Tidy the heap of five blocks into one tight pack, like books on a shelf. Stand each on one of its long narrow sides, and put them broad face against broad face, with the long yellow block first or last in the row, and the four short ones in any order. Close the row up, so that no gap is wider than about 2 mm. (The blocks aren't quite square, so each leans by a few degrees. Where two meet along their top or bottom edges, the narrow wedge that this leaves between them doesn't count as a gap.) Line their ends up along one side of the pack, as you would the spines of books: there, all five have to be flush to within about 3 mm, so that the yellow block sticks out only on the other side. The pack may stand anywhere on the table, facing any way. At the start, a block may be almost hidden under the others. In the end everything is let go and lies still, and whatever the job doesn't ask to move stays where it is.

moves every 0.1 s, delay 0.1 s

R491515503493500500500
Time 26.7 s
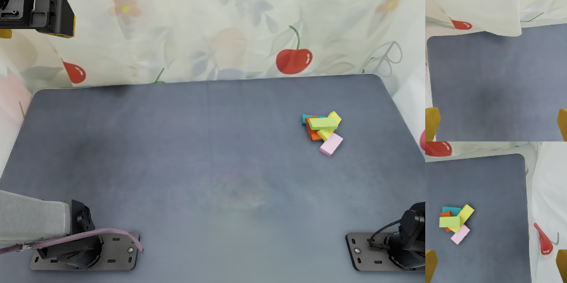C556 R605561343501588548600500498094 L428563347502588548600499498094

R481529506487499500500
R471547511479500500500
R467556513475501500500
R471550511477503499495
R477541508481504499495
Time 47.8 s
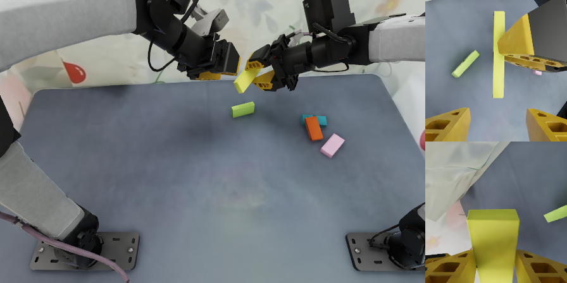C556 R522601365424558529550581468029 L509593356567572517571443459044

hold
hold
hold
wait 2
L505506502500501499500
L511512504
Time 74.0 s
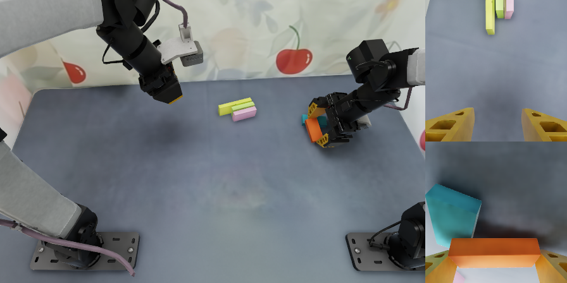C556 R565631346463592514518522404060 L481602352542590513531500405037

R477472515528481485490
R472482512532475479490
R477493505531475475490
R484501502528477473490
R488501503528478473490
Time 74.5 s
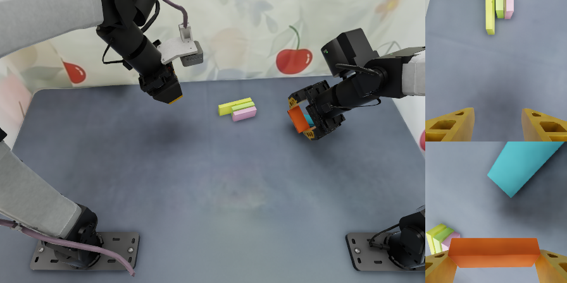C556 R552622348472589536549546426060 L481602352542590513531500405037

R487498505530478472490
R485496505532477471490
R486496505531477471490
R488497505530478471490
R488499504530478469490
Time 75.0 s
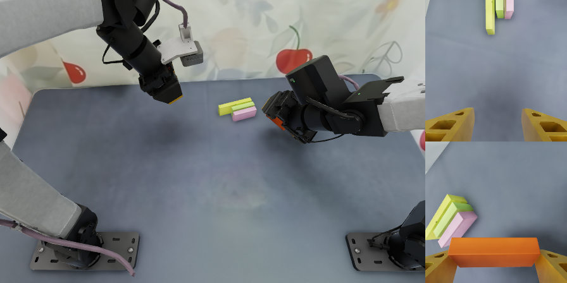C556 R540621349478575563580550468060 L481602352542590513531500405037

R486503503530477467490
R486506502530477465490
R485506502531476463490
R486512504528478464490
R487519506525480465490
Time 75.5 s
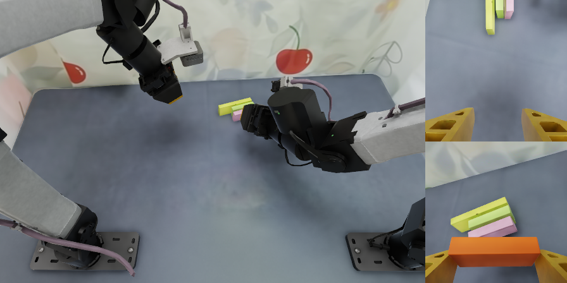C556 R528618350472548583594530515060 L481602352542590513531500405037

R494530510516487472505
R498536512508493479500
R502528508503497485500
R503514506501498491500
R502500506502500496500
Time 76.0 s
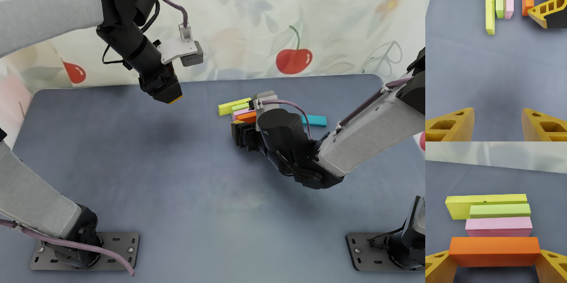C556 R524628353470541586595502532060 L481602352542590513531500405037

R501498507
R501498507
R501498507
R501498506
R501498506
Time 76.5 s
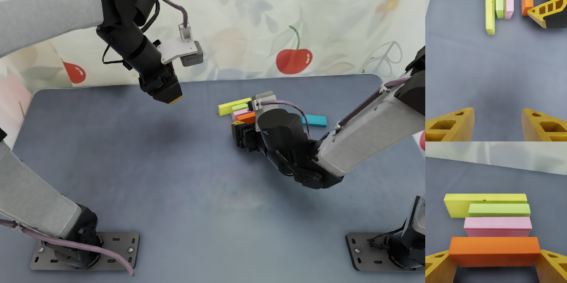C556 R524628353471541586595499533060 L481602352542590513531500405037

R500499504
R500500502
hold
hold
hold
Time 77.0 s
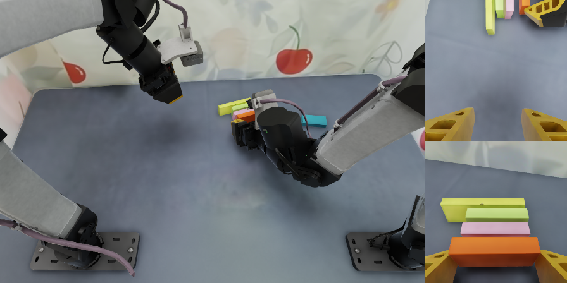C556 R524628354471540587595499532060 L481602352542590513531500405037

hold
R499502503
R498505507501501499500
R498508507501501498490
R499511505
R501507502500501498505
R501504501
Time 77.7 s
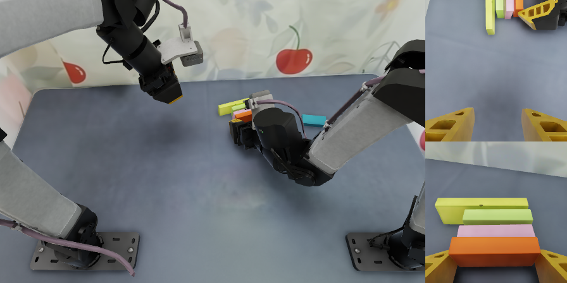C556 R523630356473540588595498531060 L481602352542590513531500405037

hold
hold
hold
hold
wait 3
R500500499500499500526
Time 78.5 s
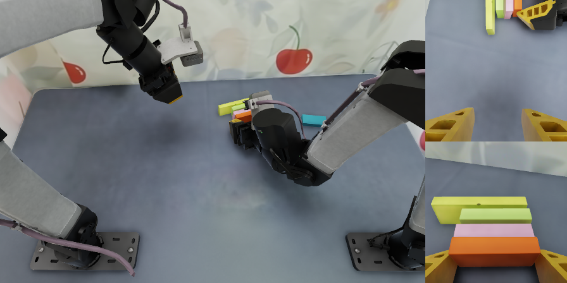C556 R523631357474540588595497530060 L481602352542590513531500405037

R500500499500499500526
R500500499500499500515
hold
hold
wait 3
R502500495499499499500
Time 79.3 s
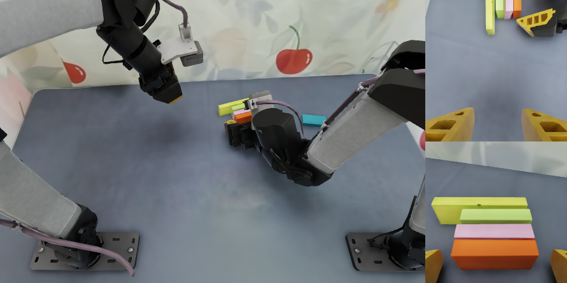C556 R523630357474539588595497530085 L481602352542590513531500405037

R505500490
R506496487
R505490485
R503481485
R502479483
